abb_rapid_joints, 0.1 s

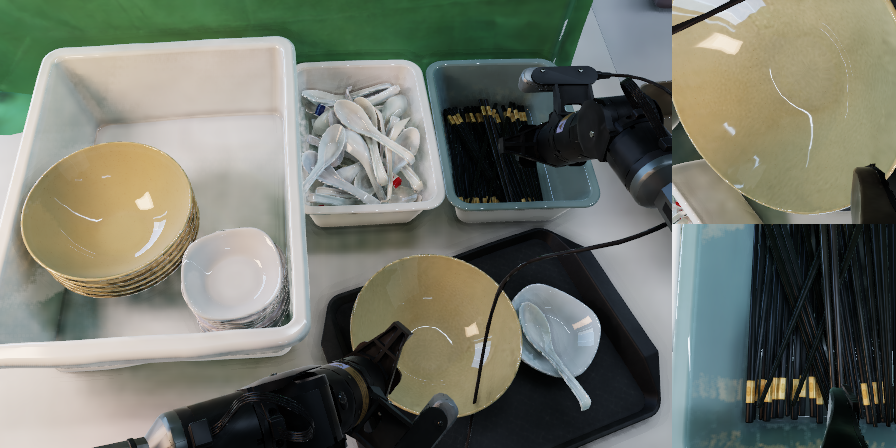R joints 3 109 -89 -3 43 5, 494 -274 161, 52 1 -85, 2 -100 0, 39. L joints -68 87 -63 19 43 57, 181 -36 162, 36 -36 -86, -60 61 -51, 9. Camera 9 17 778, 52 -1 -86, -2 -100 0
T_ROB_R: MoveAbsJ [2.7,109.2,-88.8,-2.6,42.9,5.3], vmax, fine, tool0;
T_ROB_R: g_MoveTo 39.0;
T_ROB_L: MoveAbsJ [-68.1,86.9,-62.9,19.0,42.6,56.9], vmax, fine, tool0;
T_ROB_L: g_MoveTo 8.7;

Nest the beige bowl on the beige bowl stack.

T_ROB_R: g_MoveTo 39.6;
T_ROB_L: MoveAbsJ [-69.4,86.7,-59.0,21.4,39.6,51.7], vmax, fine, tool0;
T_ROB_L: g_MoveTo 27.5;
